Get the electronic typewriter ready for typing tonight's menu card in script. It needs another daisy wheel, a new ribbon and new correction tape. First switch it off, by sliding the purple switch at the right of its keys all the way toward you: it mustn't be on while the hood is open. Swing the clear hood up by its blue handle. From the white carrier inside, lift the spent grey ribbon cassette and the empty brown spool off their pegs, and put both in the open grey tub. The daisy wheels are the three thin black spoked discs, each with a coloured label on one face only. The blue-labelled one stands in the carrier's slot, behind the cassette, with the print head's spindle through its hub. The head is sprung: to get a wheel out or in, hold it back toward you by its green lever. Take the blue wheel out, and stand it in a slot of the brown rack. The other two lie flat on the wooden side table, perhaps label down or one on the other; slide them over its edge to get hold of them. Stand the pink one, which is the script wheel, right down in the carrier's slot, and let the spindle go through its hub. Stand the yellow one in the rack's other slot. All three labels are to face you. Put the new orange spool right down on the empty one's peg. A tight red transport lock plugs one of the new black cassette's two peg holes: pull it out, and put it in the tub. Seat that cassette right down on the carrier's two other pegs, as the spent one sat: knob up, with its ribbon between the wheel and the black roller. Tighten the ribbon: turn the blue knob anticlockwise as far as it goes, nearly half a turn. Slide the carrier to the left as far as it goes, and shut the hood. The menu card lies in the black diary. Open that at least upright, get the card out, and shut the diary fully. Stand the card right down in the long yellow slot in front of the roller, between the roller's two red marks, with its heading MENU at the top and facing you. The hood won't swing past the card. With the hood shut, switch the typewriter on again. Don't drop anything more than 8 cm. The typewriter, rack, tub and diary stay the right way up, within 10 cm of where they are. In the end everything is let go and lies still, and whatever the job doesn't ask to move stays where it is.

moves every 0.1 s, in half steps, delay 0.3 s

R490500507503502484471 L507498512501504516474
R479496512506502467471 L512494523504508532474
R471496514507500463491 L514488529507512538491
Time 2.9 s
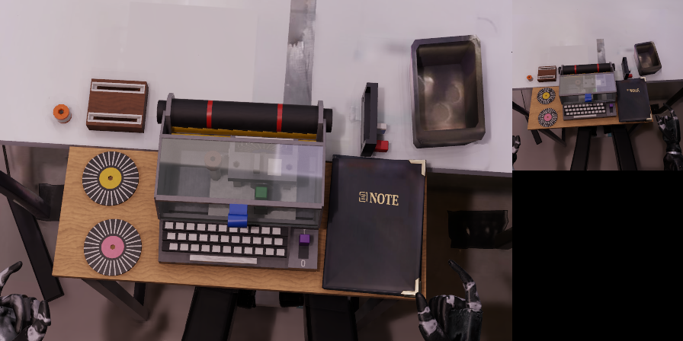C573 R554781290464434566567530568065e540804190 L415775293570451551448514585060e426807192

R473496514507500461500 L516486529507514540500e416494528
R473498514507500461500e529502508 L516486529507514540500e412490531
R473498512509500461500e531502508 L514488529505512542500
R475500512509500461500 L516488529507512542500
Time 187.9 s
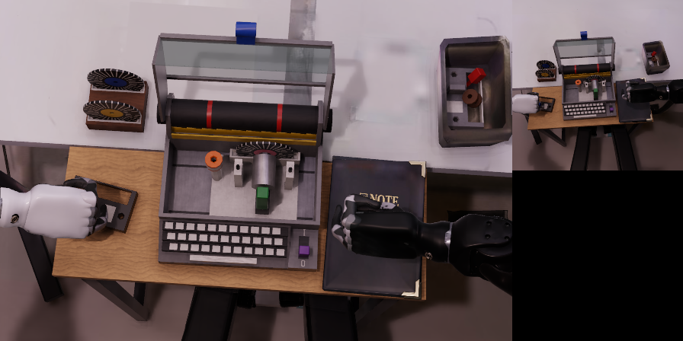C573 R530770322469579552407485467022e609732262 L431800327512582556595506470037e377737274

hold
L498508500498502500483
L498516500498502500483
L500520500500500500493
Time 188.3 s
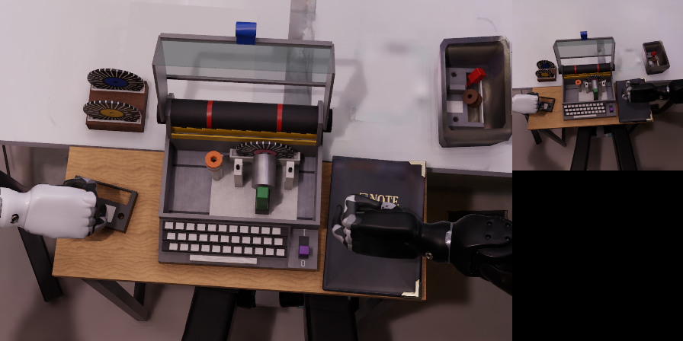C573 R530770322469579552407485467022e609732262 L431800327512582556595506470037e377737274

L500520496
L498518496e509498507
L498518498e511496511
L500518498
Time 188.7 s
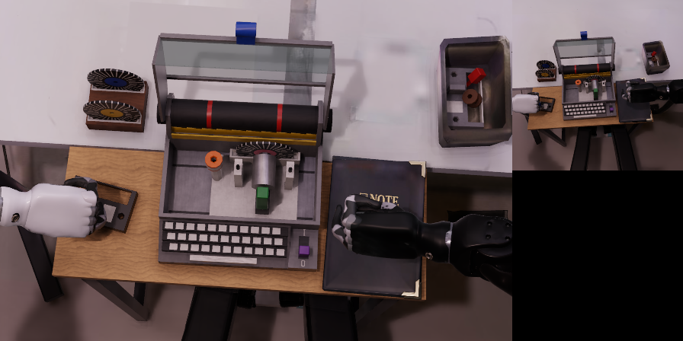C573 R530770322469579552407485467022e609732262 L431802327513582556595505470026e378738275

L502512500
L502508500
L502506498
L502504498
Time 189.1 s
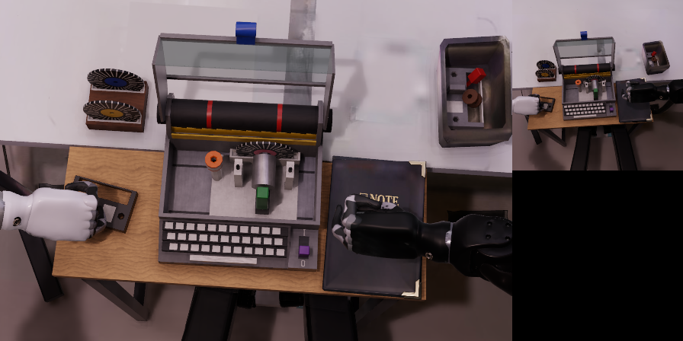C573 R530770322469579552407485467022e609732262 L431805327513582556595506470026e379738276

L500504498
L500504498
L500504498
hold
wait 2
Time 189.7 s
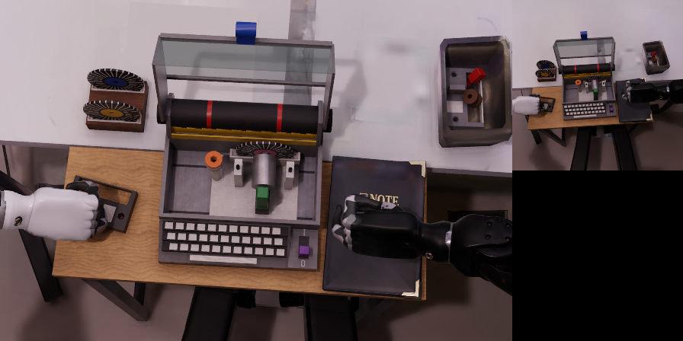C573 R530770322469579552407484467022e609732262 L431806327513582556595506470026e380738276

hold
L500500500500500500477
L500500500500500500477
L500498500500500500495
L500500500500500500495
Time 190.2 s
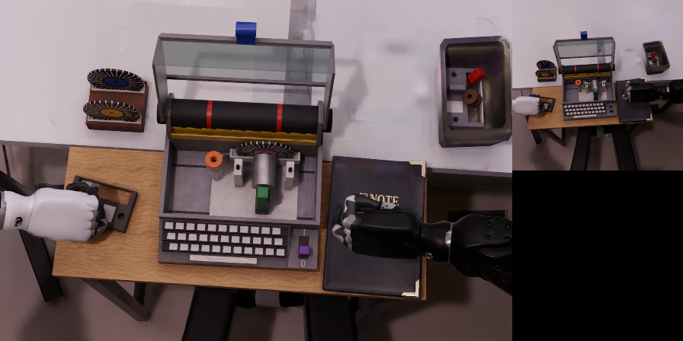C573 R530770322469579552407484467022e609732262 L431806327513582556595506470010e380739276

L500500500500500500495
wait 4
L498478502
L498456502
L506440506502498498495
L513432513506494496495
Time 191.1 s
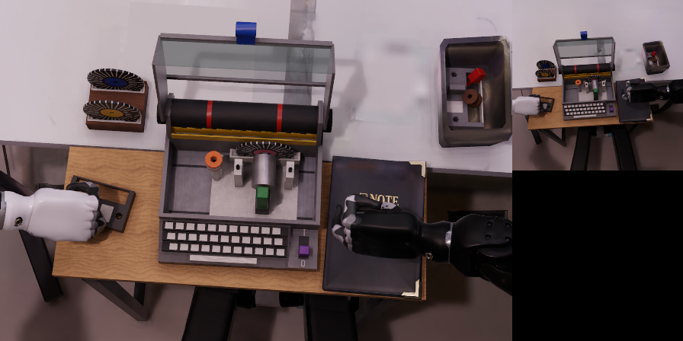C573 R530770322469579552407484467022e609732262 L431806327513582555595506469009e379737276

L537420513506492494495
L555410514505490492495e500440502
L579408516507492491495e515440513
L592414517510494495495
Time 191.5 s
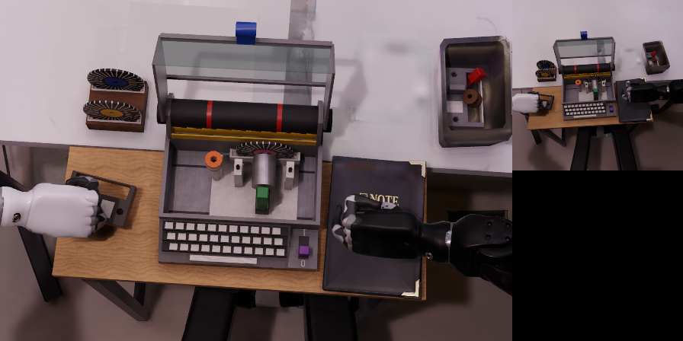C573 R530770322469579552407484467022e609732262 L434796327512582556596505473009e378731275

L587432514506498496495
L583446510504500496495
L575456510502498498495
L550470504e532466520
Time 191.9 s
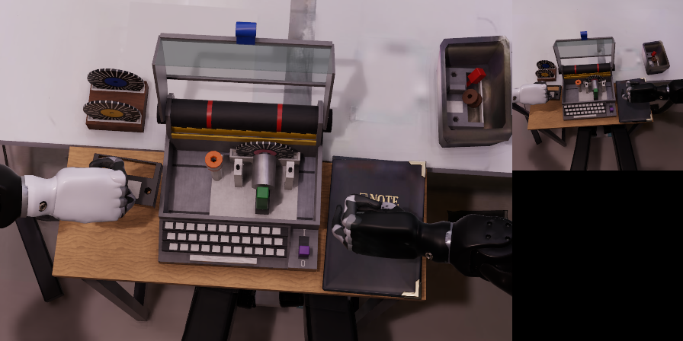C573 R530770322469579552407484467022e609732262 L449781331512579560598501479009e381723277

L553474506502500500495e540466521
L561474511502498502495
L577468514502498500495
L557474508
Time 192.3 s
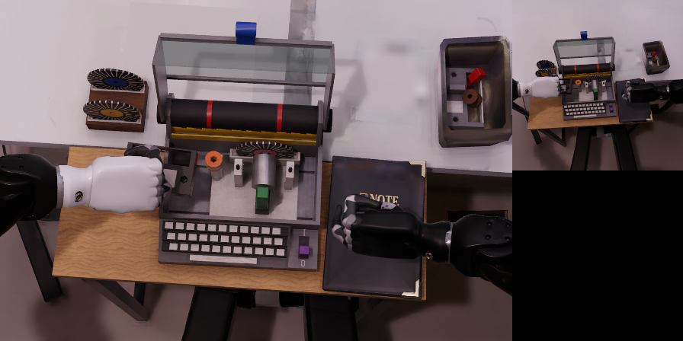C573 R530770322469579552407484467022e609732262 L460776332511580559598501482009e387719282

L557480508500500500495
L563486513498496502495e556478524
L579484514500498502495e570476527
L559484508
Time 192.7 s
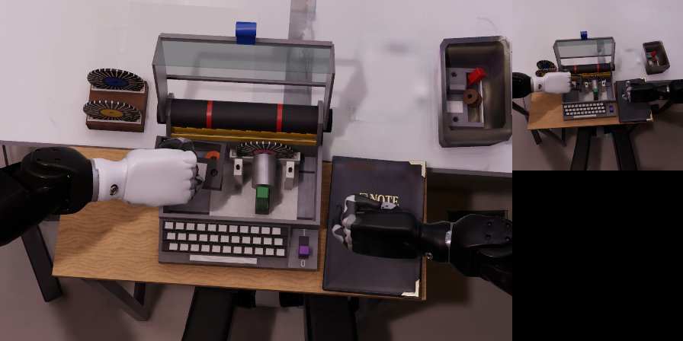C573 R530770322469579552407484467022e609732262 L471773334509580560599501484009e396716286

L557492510502498502495
L561500513498494504495
L571502511
L556498504500500502495
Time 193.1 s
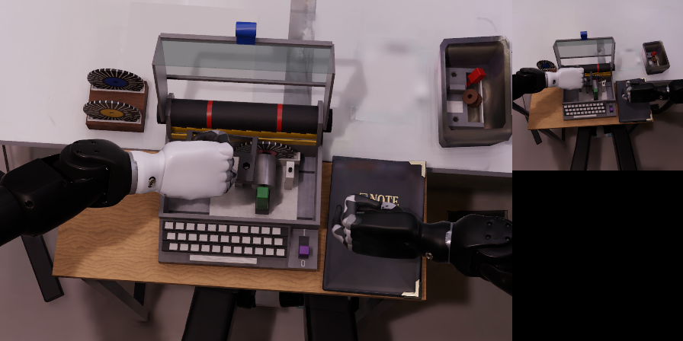C573 R530770322469579552407484467022e609732262 L482772336506581559599502486009e406714290

L538508503498498502495e545492509
L530514502498498502495e541494507
L526512504500498504495
L526512502
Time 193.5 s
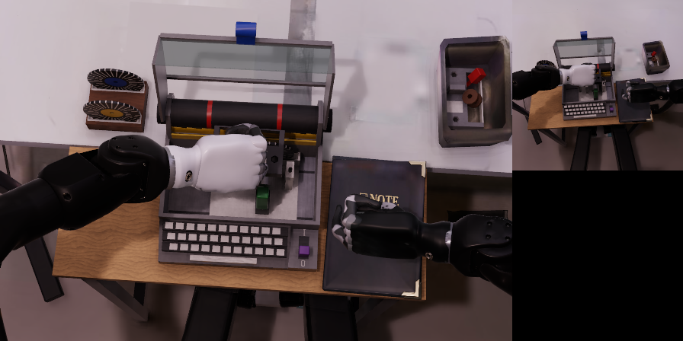C573 R530770322469579552407484467022e609732262 L493773338504582557599503488009e415715292

L520508504500498502495
L512504503
L506506500
L502510500
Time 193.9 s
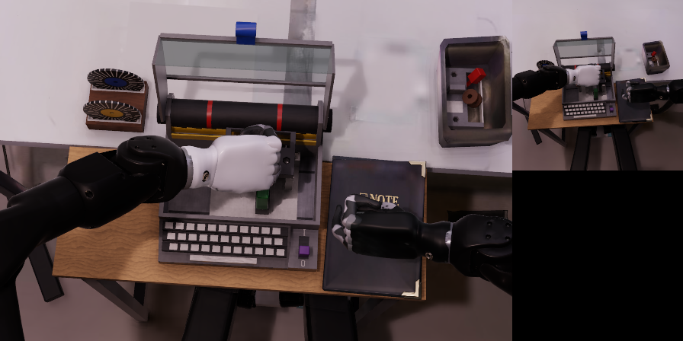C573 R530770322469579552407484467022e609732262 L497776338501582557599506489009e420715293

L500514502e512498501
L502516500e514498501
L504508500
L504498502
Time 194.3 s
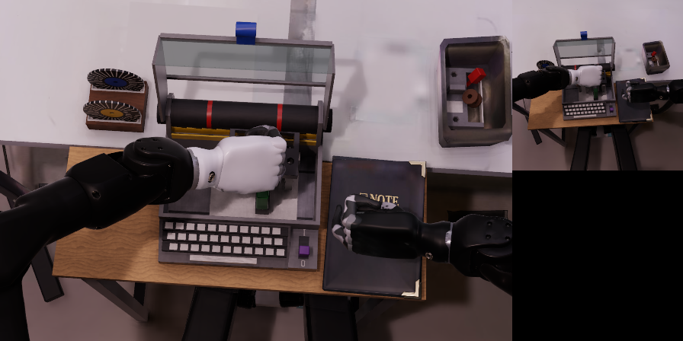C573 R530770322469579552407484467022e609732262 L498778338501582557599505490009e421716293

L502496502
L502496502
L502496502
L502496502
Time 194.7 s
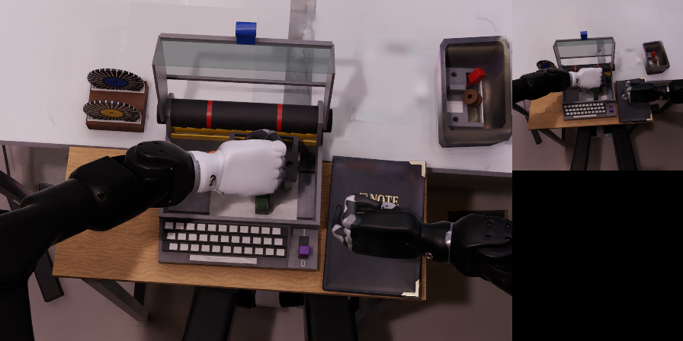C573 R530770322469579552407484467023e609732262 L498780338501582557599506490009e423716293

L502496502
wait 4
L502500500
L504502500500500498495
L504506500
L502510500500500496495
L500516498
L496522498
L496522498
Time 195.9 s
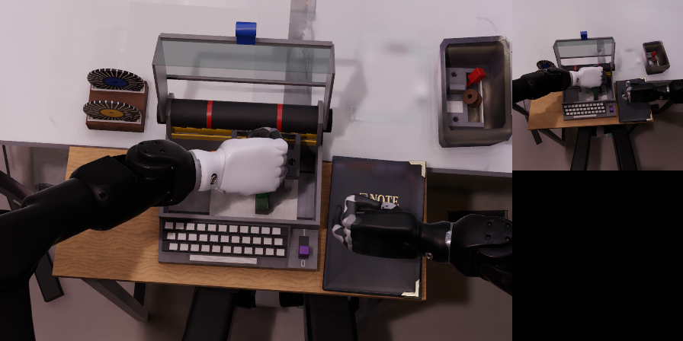C573 R530770322469579552407484467023e609732262 L499780338502582557599504490009e423716294

L498522500
L498516500
L498516500
L498522498
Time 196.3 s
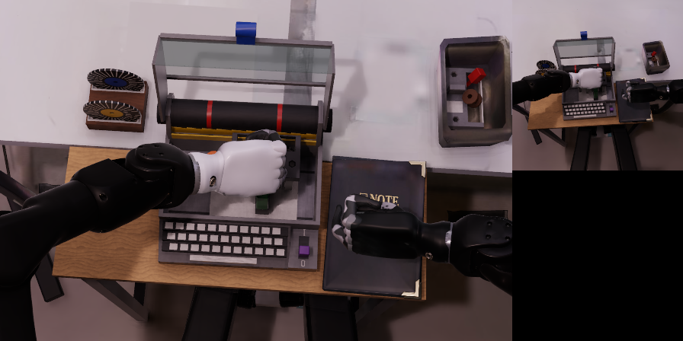C573 R530770322469579552407484467023e609732262 L499782338503582557599503490009e423719294

L498526498
L500522498
L498512500
L498510498
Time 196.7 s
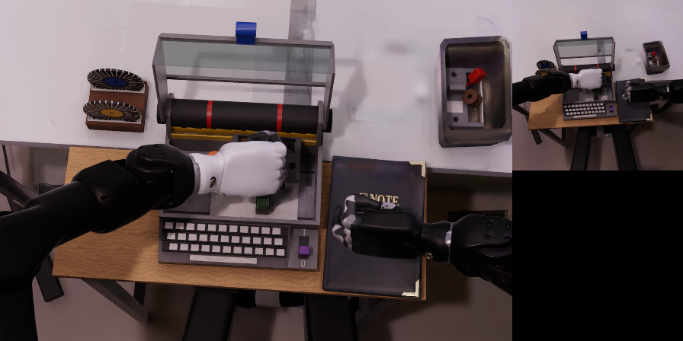C573 R530770322469579552407484467023e609732262 L499785338503582557599503490009e423720294

L498510498
L498510500
L498510500
L498510498
L496508498
L496508500
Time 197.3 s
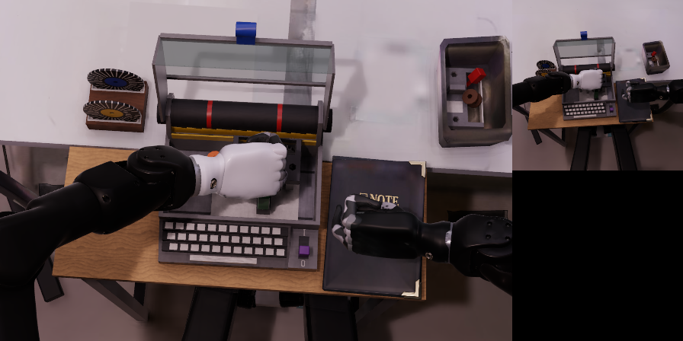C573 R530770322469579552407484467023e609732262 L499785338504582557599502490009e423721294

L498506500
L498506500
L498506500
L496506500
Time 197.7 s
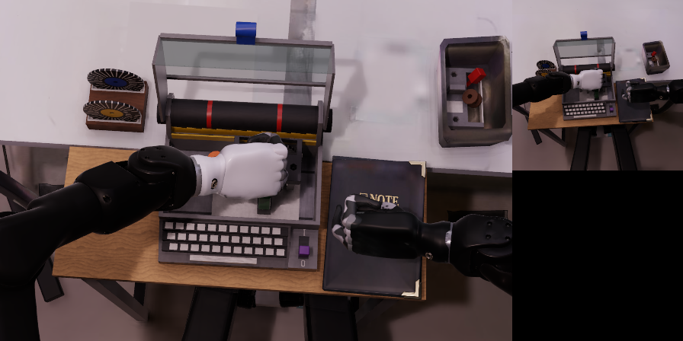C573 R530770322469579552407484467023e609732262 L500785338504582557599502490009e423721294

L496506498
L496506498
L496506500
L496506500
L496504500
L496504500
L498502498498484502495
L500500498498468502495
L498500498500462502495
L496500498500464502495
L496498498498464500495
L496498498498464500495
L498500498498464500495e506524502
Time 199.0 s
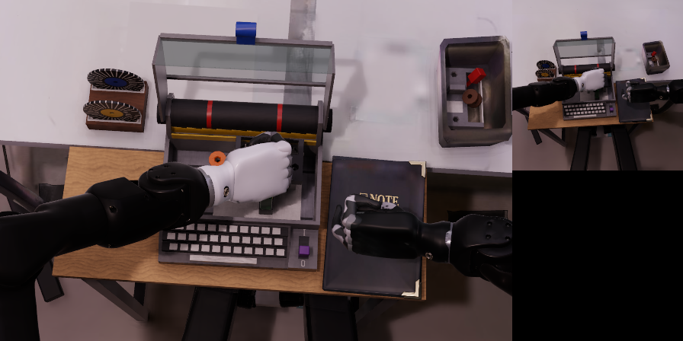C573 R530770322469579552407484467023e609732262 L500785339490582557599503514009e424721294

L502500496498464500495e508532501
L500500496498462498495
L500500496498464498495
L500500498498464498495
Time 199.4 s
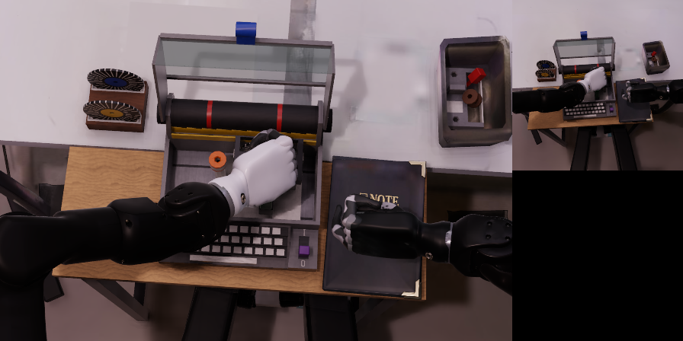C573 R530770322469579552407484467023e609732262 L500785340474582551592504540009e427725294

L498504498496460494495
L498506498496460494495
L500506498496462494495
L502504498498462496495
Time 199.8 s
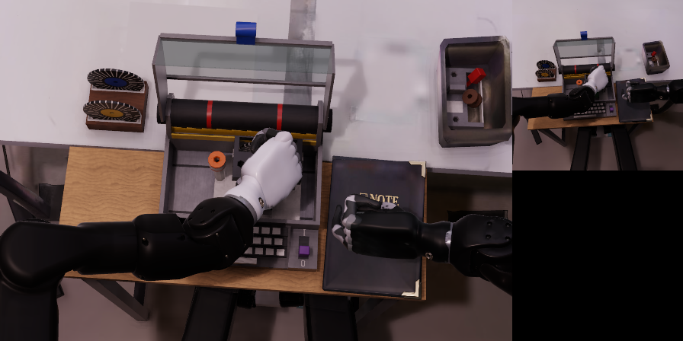C573 R530770322469579552407484467023e609732262 L500785340460581544578505562009e430737294

L502502498498462496495
L502504498496478496495
L502504498496494496495
hold
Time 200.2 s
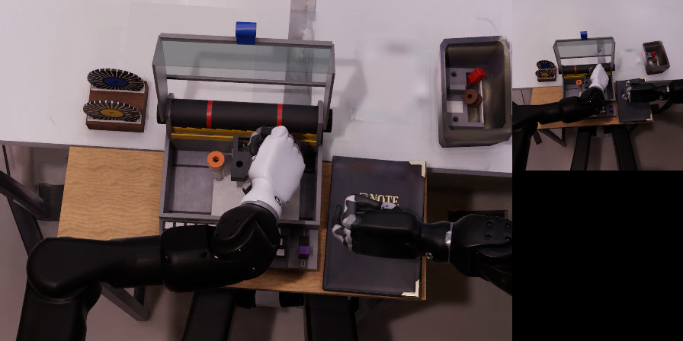C573 R530770322469579552407484467023e609732262 L499785341450581532559504581009e436749291

hold
hold
L500498500500500500519
L502498500500500500519
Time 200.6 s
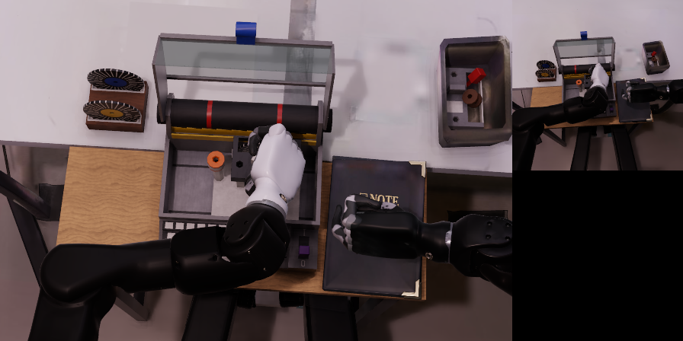C573 R530770322469579552407484467023e609732262 L499785341450582529556504583009e438752290

L502498500500500500509
hold
hold
hold
hold
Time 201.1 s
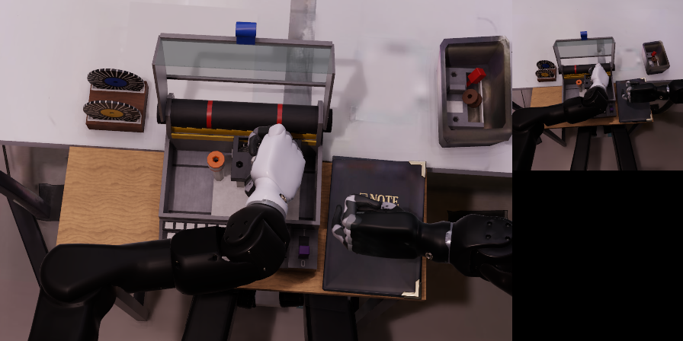C573 R530770322469579552407484467023e609732262 L499785341450582529556504583017e438751290

hold
L498482502500508500500
L498466502500516500500
L488456503508522501500e460502501
L478456502512522503500e450514498
R479504516498494500500 L455476489514522503500
R458508531500488502500 L433484483521524506500
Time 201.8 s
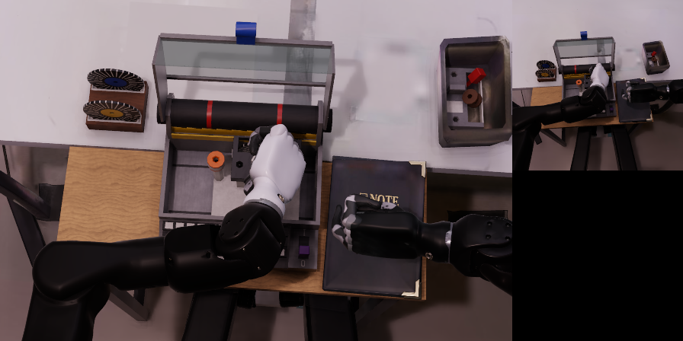C573 R530770322469579552407484467023e608732263 L499780341452581535564504577017e433750291

R456506529500490502500 L439492489517516507500
R448508526500488500500e455500547 L437500487515512509500e428528479
R440510531500486500500e446498554 L434498481517516509500e422534472
R435506539500484500500 L430506473515518507500
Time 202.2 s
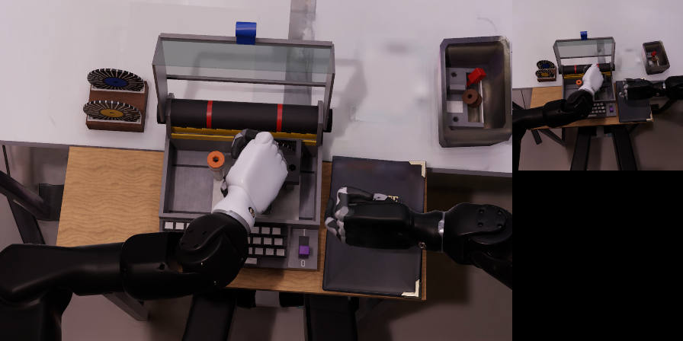C573 R525770326465579551408483463023e604733268 L489775338457575550574498568017e420753289

R432504535500484502500 L420504476515514509500
R436508533500486502500 L420502474515514509500
R436512529500486500500 L420504472517514511500
R457510517500490498500 L445506482511508507500e439510464
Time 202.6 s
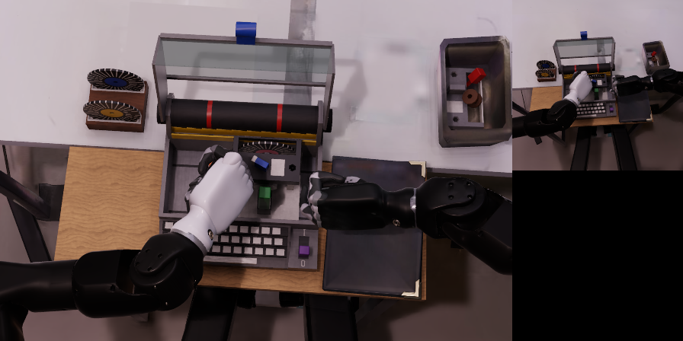C573 R516772333461579547412483455023e595734276 L478774333460566563582494557017e405756285

R463510513500490500500 L445508482509508507500e441508462
R469514514500488500500 L440502474513512507500
R465516519500488498500e450500528 L422502472515512511500
R473510510500492500500e463494521 L445506482509506509500
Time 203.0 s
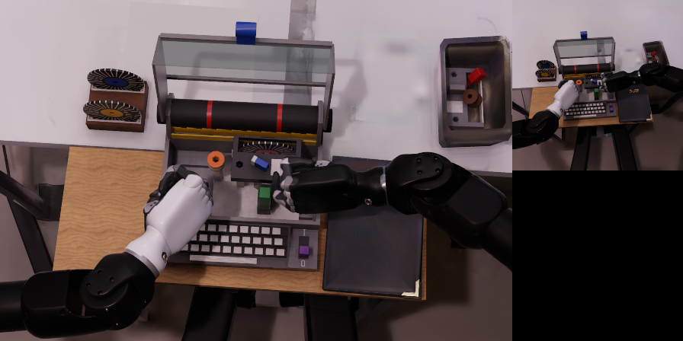C573 R507773337457579544416483449023e585736283 L468775328463558573587493549017e389755277

R482500505 L444508480507506510500
R492498501 L440502472513512509500
L426504471513510511500
L442508478507506508500
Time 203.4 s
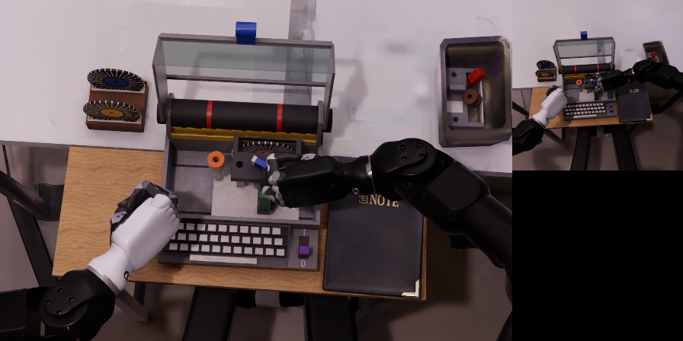C573 R503776339455579542419484444023e580736286 L457774324467550580590493542017e377753269

L454504481506504506500
L463500483508506505500
L465504485504506506500
L469502488504504506500e475498464
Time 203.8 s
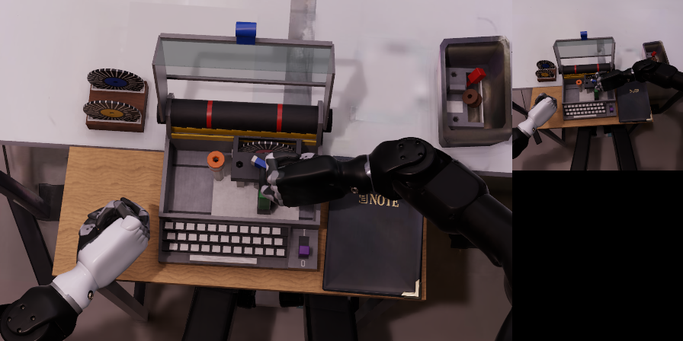C573 R503776339455579542419484444023e579735286 L446774320469542585593495536017e368749260

L475500490504502504500e482504467
L479504490502502504500
L483504489502502504500
L483500491504502504500
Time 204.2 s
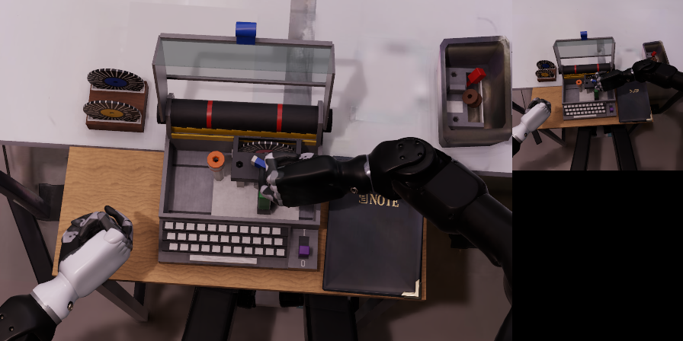C573 R503776339455579542419483444023e579736286 L441774317471539588594496533017e363748254

L485500493504504502500
L485498493
L490500497
Re498490502 L496498498
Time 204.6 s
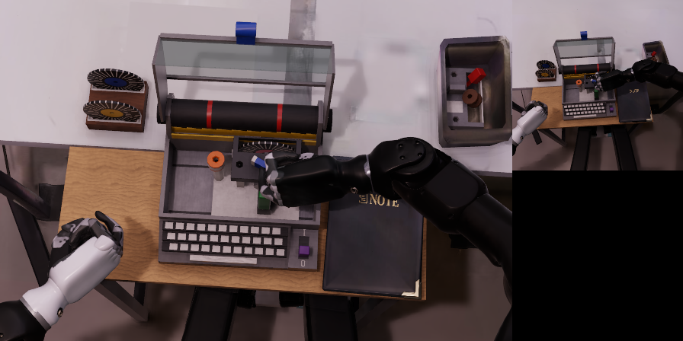C573 R503776339455579542419483444023e579735286 L438775315473537589595497530017e361747251

Re498490502
hold
hold
hold
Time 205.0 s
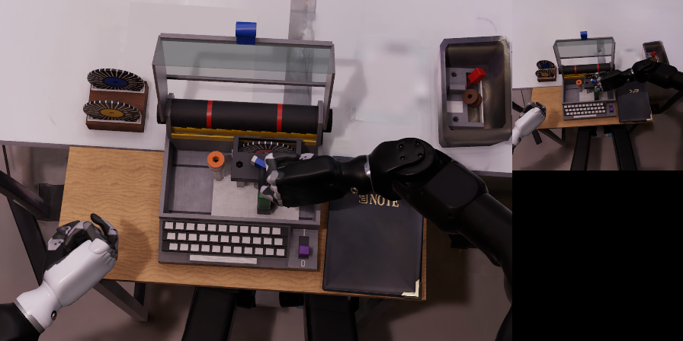C573 R503776339455579542419483444023e579735286 L437775315472537589595498531017e360746249

hold
hold
hold
R502512500
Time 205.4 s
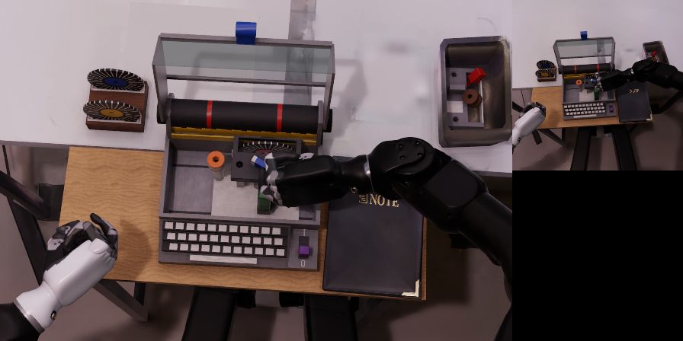C573 R502776339455579542419483444023e579735286 L437775315472536589595498530018e360746249

R502520500
R502524498
R502524496
R502520498
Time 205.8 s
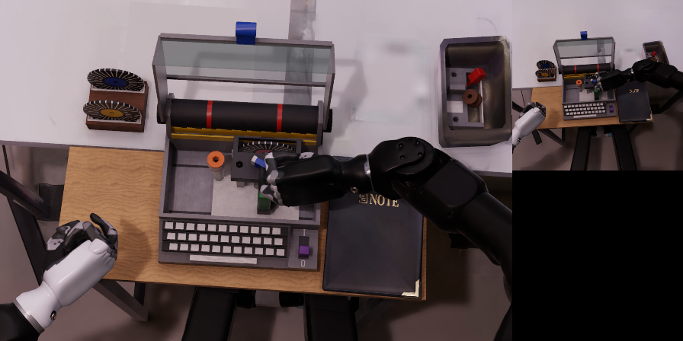C573 R503777340455579542419483444023e579735287 L437775315472536589595498530018e360746249

R502520500
R502514500
R500508502
R500502506
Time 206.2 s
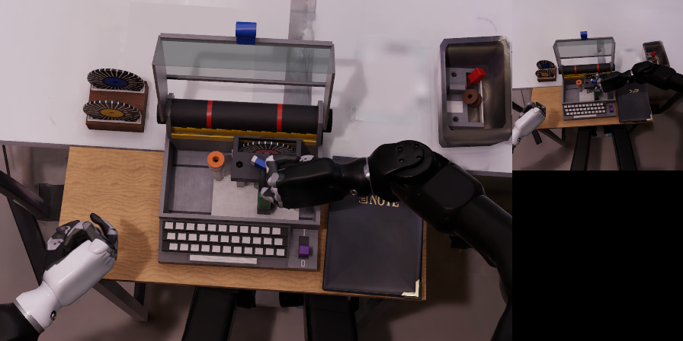C573 R503780340455579542419483444023e578737287 L437775315473536589595498530018e360746249

R500502504
hold
hold
hold
